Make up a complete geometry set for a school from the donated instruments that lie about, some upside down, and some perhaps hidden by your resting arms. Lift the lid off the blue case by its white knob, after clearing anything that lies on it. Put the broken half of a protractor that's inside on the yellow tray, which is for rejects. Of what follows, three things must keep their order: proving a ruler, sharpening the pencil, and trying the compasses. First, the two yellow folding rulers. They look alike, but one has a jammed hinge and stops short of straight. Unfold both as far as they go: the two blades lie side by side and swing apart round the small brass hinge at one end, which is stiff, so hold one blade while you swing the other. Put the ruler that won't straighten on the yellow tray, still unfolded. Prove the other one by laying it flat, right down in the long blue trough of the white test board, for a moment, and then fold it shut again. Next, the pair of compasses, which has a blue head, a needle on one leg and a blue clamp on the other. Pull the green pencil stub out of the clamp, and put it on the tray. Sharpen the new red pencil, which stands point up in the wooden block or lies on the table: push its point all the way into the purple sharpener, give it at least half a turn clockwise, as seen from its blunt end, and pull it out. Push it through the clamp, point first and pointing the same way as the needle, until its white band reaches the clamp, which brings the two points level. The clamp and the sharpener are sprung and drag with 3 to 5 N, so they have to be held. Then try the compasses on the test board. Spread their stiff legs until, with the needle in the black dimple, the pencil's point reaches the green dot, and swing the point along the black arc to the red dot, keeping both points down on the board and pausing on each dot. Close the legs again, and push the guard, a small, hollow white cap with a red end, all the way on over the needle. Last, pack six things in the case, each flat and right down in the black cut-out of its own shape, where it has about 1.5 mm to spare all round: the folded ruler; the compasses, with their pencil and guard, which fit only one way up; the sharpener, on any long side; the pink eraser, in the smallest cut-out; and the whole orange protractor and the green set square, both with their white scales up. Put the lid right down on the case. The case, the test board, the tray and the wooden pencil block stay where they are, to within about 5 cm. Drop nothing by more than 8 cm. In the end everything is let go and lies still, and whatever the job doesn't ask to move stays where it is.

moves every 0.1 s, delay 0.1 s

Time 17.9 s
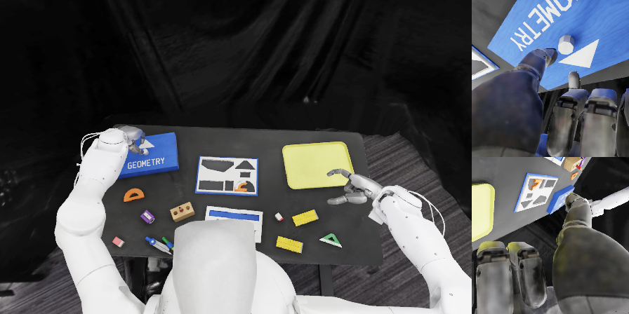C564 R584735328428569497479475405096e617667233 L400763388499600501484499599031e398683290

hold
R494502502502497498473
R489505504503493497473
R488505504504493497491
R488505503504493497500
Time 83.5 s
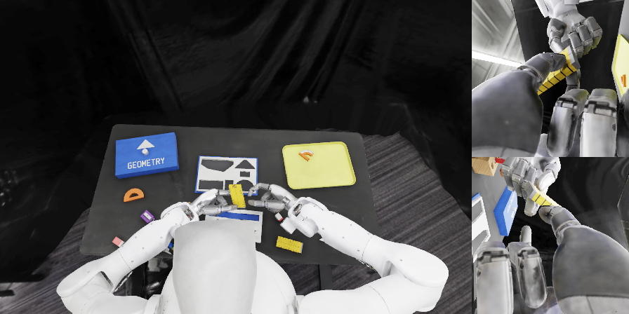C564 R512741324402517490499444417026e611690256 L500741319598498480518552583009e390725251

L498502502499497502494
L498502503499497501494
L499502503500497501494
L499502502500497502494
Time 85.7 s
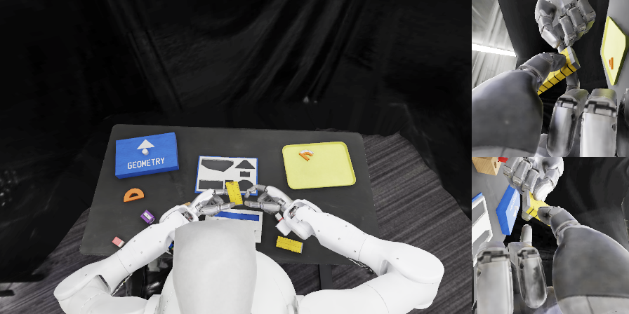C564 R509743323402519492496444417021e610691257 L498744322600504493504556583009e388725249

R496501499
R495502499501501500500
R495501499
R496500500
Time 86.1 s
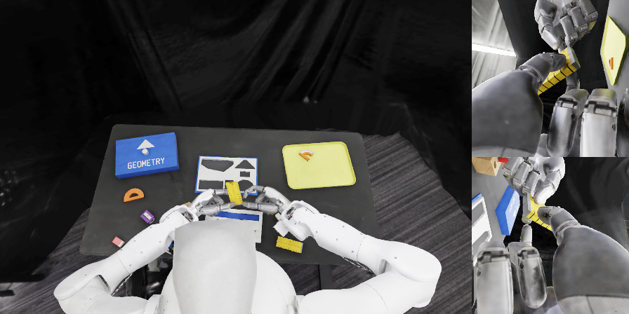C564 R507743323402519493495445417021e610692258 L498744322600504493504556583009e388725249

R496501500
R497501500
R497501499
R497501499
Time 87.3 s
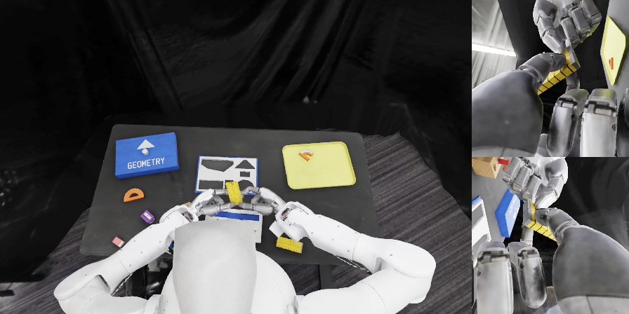C564 R503744322402520493495446416013e608694260 L498744322600504493504556583009e388725249

R498499501500500501487
R500500501500500501487
R500500500500500500492
R500499500500500500492
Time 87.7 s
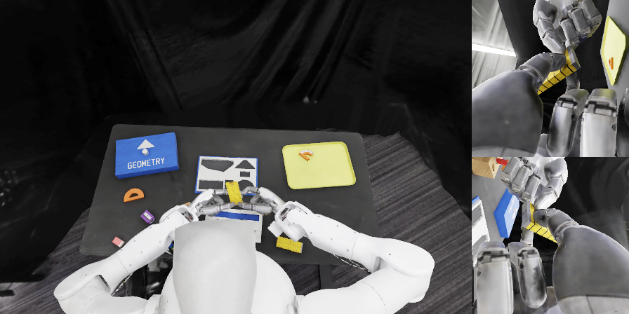C564 R502744323402519493495446416010e608694260 L498744322600504493503556583009e388725249

R500499500500500500492
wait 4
R505498501499496494492 L495500500501504506494
R510497502499492488492 L490500500501508512494
R511495502500492487492 L488500501501508514494
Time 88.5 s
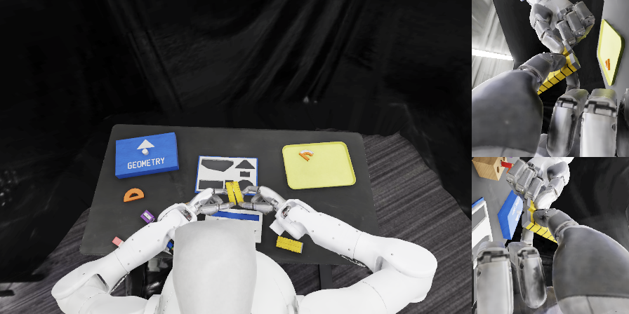C564 R504744323404525489495445416009e608692260 L496744322599511489503556583009e387723251

R511495503499492486492 L488499501502508514494
R511494504499491486492 L488499502502509513494
R510493504499491487492 L489498503501509513494
R510493504499492487492 L489497503501509514494
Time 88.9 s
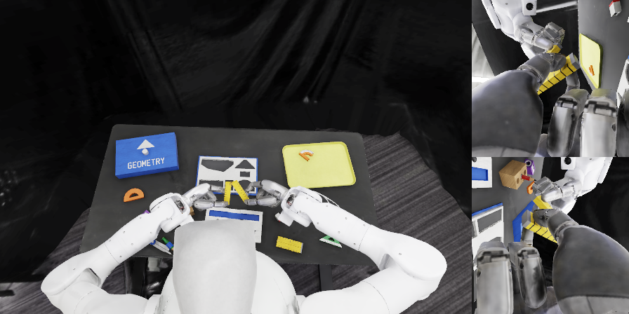C564 R508741324414544476495445416009e609686262 L491744323592531476503555583009e383716255

R509493504499492487492 L489497503501509514494
R508493505499491486492 L489496503501508513494e497481517
R508492505500491486492 L490496504502508513494e497479518
R507491506500492487492 L490495505502509514494
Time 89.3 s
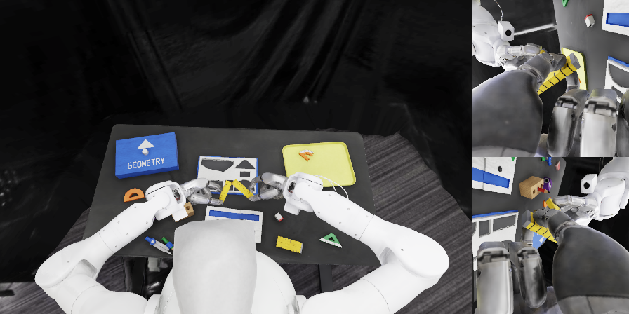C564 R512738326429561464495445416009e608682266 L486742324580549465502555583009e382710261

R506491506499492487492 L490494504501509514494
R506490506499491487492e490479519 L491494504501509513494
R505490506499491487492e489475520 L492494505501509513494e503476521
R505490507499492486492 L493493505501508514494e502459526
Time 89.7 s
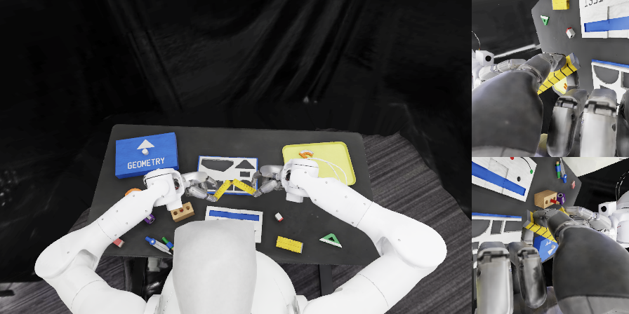C564 R516735328448573455495446416009e604676272 L482740326562565456502555584009e384703269

R503489507499492487492 L492491506502508514494
R502489507499491487492 L493491506502509513494
R501490506499491487492e479464519 L493491506502509513494
R501489506500491486492 L494491507502509514494e515456520
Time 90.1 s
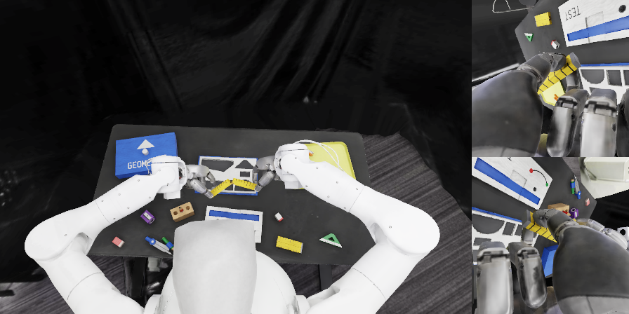C564 R517730331471581449495445416009e597667280 L479737328541576450502554584009e386685279

R501489507500491486492 L495490507502509514494
R500490507499491487492 L496490507501509514494
R500490507499491486492 L497491507501509514494
R498490507499492486492e467472512 L497490506502509513494
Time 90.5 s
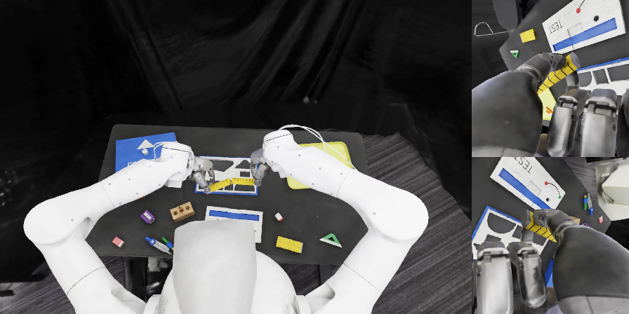C564 R518726334495584446495446416009e586654287 L477733330517583447502554584009e394669287

R498490506499492486492 L497490506502509513494
R498490506499491486492 L499490506501509514494e529469509
R497490507499491486492e463479508 L499490507501509514494e532470508
R498495504500495492492e476484503 L500494504501505508494
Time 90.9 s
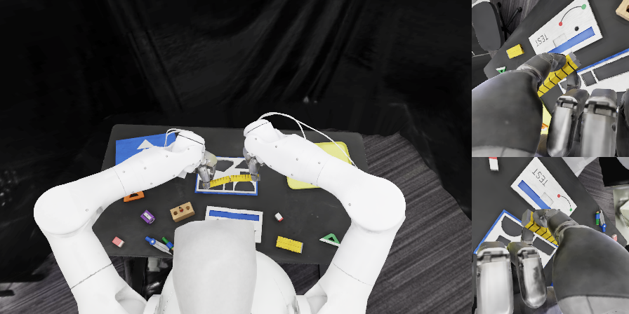C564 R517721336520582446495446416009e573646291 L475729333492584447502553585009e404657291

R498499501
hold
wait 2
R499500500499500501516
R499500500499500501516
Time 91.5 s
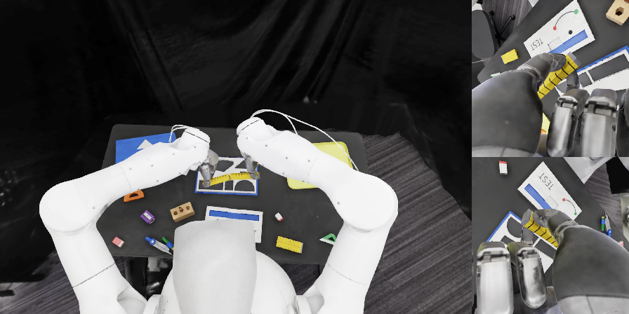C564 R517720337525581447495446416009e568642291 L475728334487584448502553585009e408654292

R499500499500500501510
hold
hold
hold
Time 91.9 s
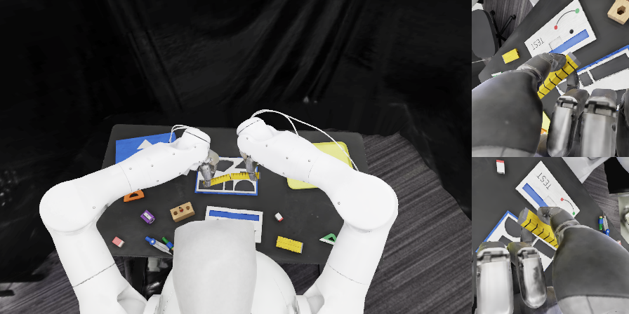C564 R516720337524581447495446416020e568642291 L475728334487584448502553585009e408654292

R499495503
R498490507
R496489507e485486498
R496489507e482483497 Le508482497
R498492505 Le511477496
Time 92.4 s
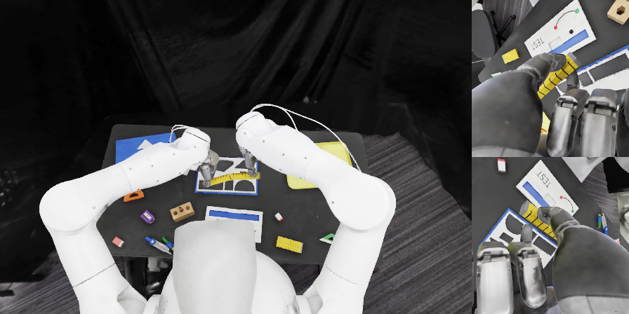C564 R515716340524581447495446416020e564639291 L475728334487584447502553585009e408654292

R494495501503496502500 L501498501
R489494501506492504500e498488493
R493495501504495503500e493485492 Le511480495
R495501497504495503514 L502504497497499496494e512481496
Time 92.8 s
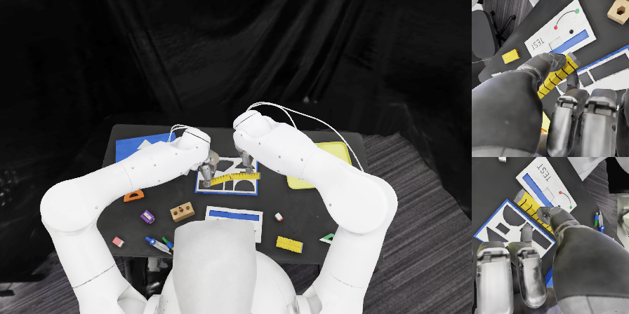C564 R512714341525584452503450413020e562635289 L475728334487584447502553585009e410650292

R493505493506492504514 L505507494493499493494
R493505493507492505507e507492492 L504510492491498493494
R496503496504495503500e502492493 L502506495494498495494
R497504496504495503500 L502505496495499495494e507493500
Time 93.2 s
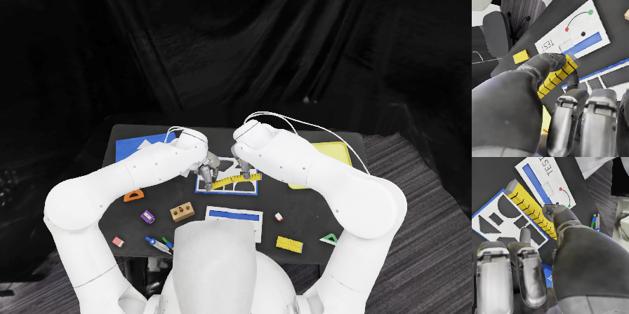C564 R510715338524589462514458410033e565632286 L477731331495580440506561579009e411649292

R494506493506493505500 L504508493492499493494e507496501
R493505493506492505500 L504509493492498493494
R495503496504495503500 L502506496495499495494
R495503495504495503500 L502505496495499495494
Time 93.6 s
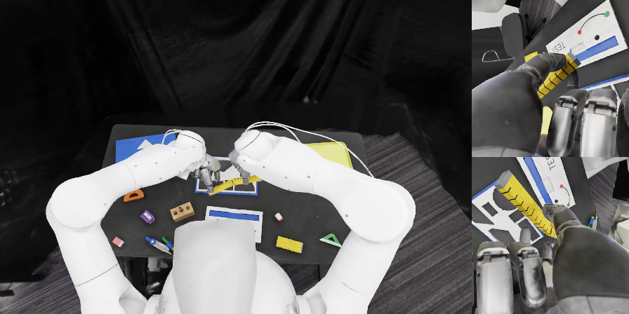C564 R507718336522593471525466410033e568632285 L479734328503573432511568573009e412651293

R494505494506492504500 L504508494492498493494
R493506493506492505500 L504509493491498492494
R496503495504495503500 L503505496495499495494
R496503495504495503500 L503505496495499496494e506498502
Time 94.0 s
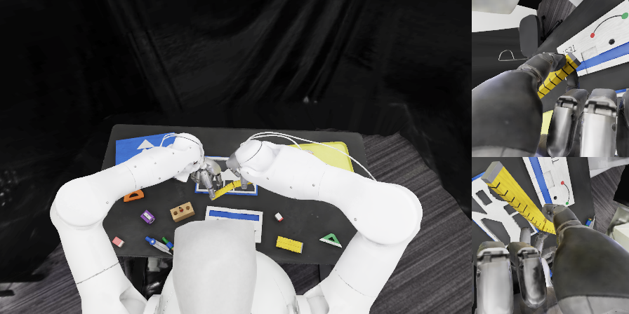C564 R505720334519596480536474410033e572633284 L481738325511565425516574566009e410657294

R494505494505493504500 L504506494493498494494e506501503
R494505494505493504500 L503507494493498494494
R495504495504495504500 L502506496494499494494
R496504495504495503500 L503505497495499495494
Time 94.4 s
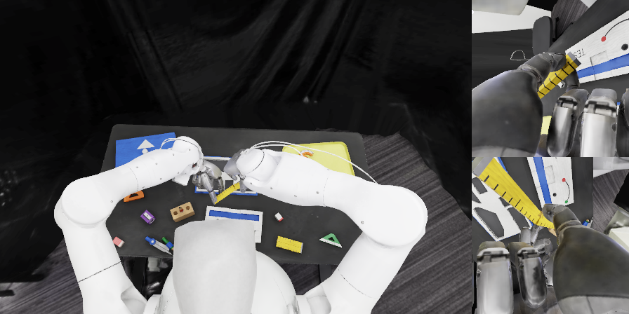C564 R503722331515598489546483413033e575634283 L483741323518556419522578558009e411660295

R496504495504495503500 L503504497496499496494
R496503496503496503500 L503504497496499495494
R496503496503496502500 L502504497496499496494
R497503496503496502500 L501503498496499497494e508496502
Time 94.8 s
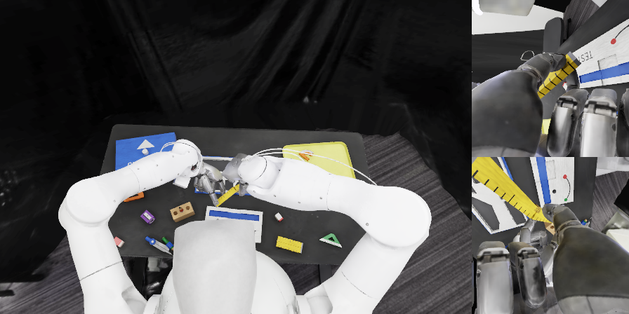C564 R501723330511599495552490415033e577635282 L484743321522548415526581553009e411664296

R498503497502497502500 L502502499497499496494e509495502
R498502497501498502500 L502501500499499497494
R498502497502497502500 L501501500498499498494
R498502498502497501500 L501501499498499498494
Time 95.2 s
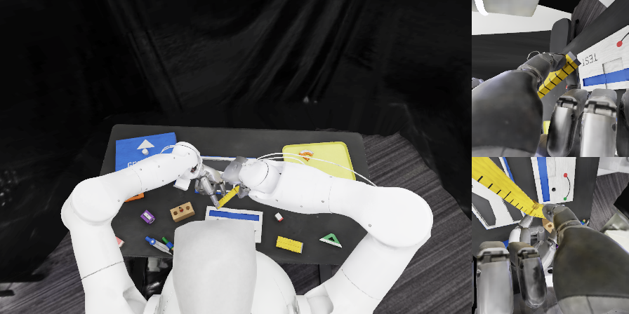C564 R500724328509600499556494417033e578636282 L485745319525543413530582549009e412665297

R498502498501498501500 L501501499498499498494
R497502497502498501500 L501501500499499498494
R498501498502498501500 L501501500499500498494
R499501498501498502500 L501501501499500498494e509494502
